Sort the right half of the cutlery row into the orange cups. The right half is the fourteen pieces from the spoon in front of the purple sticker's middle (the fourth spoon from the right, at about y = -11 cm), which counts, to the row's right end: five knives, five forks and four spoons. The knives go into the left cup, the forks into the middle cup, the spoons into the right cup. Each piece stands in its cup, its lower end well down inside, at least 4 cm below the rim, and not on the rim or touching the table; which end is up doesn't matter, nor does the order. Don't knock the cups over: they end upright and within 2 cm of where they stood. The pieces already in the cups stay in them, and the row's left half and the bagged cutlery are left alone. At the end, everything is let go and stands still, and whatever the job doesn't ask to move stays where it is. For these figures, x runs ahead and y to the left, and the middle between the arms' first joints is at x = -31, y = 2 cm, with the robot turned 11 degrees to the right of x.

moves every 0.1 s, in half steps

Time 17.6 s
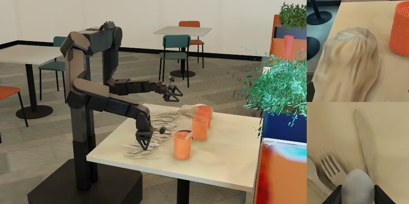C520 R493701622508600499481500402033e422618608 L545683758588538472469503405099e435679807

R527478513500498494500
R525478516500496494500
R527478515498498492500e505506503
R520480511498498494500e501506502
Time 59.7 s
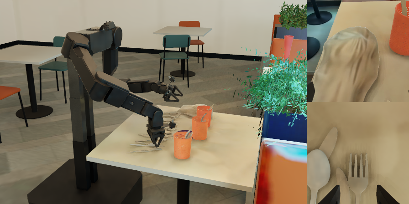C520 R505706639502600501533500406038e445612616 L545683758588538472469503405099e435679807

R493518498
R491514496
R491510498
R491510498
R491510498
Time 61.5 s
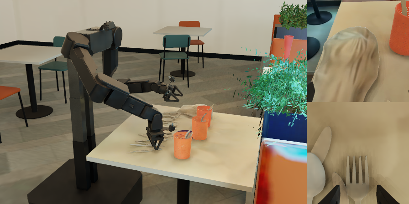C520 R504709639501600501530500405038e445614617 L545683758588538472469503405099e435679807

R500512500
R500512500
R500510500
R500508500
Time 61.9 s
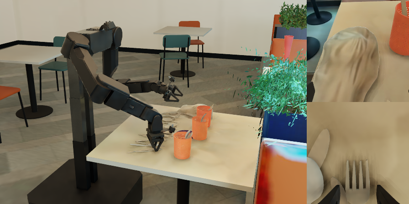C520 R504711639501600501530501405038e446615617 L545683758588538472469503405099e435679807

R500506500
R500504500498498501495
R501502502498498501495
R501502502500498500491
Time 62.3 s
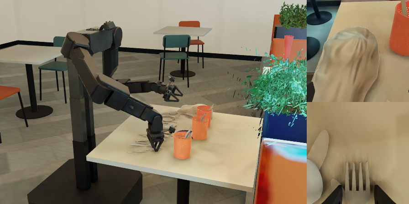C520 R504712639501600501530500405032e446615617 L545683758588538472469503405099e435679807

R500502500500498500491
R499502498498498501491
R499502498498500501491
R498502501500500500491
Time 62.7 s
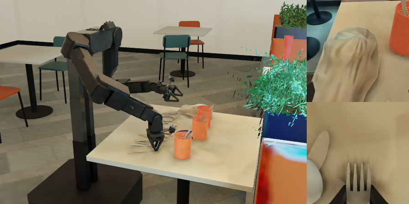C520 R504712639501600501531500405023e446615617 L545683758588538472469503405099e435679807

R498502501500498500491
R498502501500500500495
R498502501500500500495
R498492501500500500495
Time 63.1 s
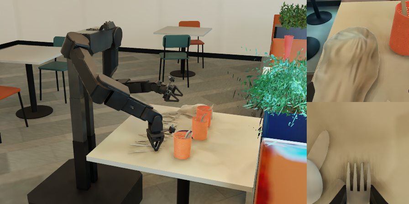C520 R504712639501600501531500405023e446615617 L545683758588538472469503405099e435679807

R498482501500500500505
R503448503504500491500
R508418506506498484500
R521422509506500484500
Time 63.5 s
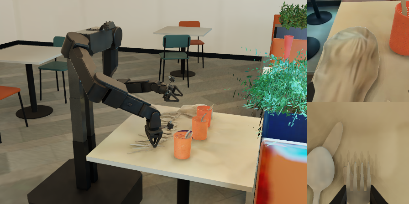C520 R503707640503600502532501405023e443613615 L545683758588538472469503405099e435679807

R533444514504502486500e487488491
R530470525504500493500e501502502
R526478528504498493500
R518486526503498495500
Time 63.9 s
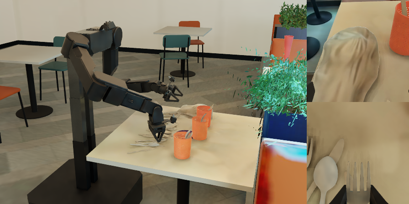C520 R508700642509600502530499405023e443611614 L545683758588538472469503405099e435679807

R514484521
R516484520
R518482520503498495500
R520480521505498495500
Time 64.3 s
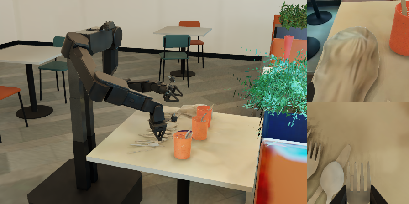C520 R509700644510599503531500405023e444612615 L545683758588538472469503405099e435679807

R516480514503500495500
R513482511
R511484511
R511486509
